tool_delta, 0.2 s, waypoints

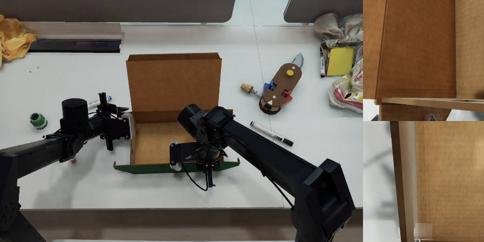R 75 789 271, 2 100 -2, -4 2 100, 3. L -156 787 426, 61 52 60, 6 73 -69, 25. Camera 848, 1 89 46, 100 -1 0

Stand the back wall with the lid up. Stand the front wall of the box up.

R502497503503502501497 L501502501504498509475
